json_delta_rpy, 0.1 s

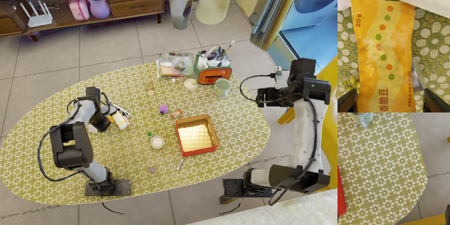R 276 -355 306, 45 -1 -89, 0 -100 1, 98. L 287 379 62, 8 15 -99, -60 -78 -17, 62. Camera -154 30 977, 49 1 -87, 0 -100 -1

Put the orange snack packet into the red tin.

{"left": {"position": {"x": -0.4, "y": 0.2, "z": 0.1}}}
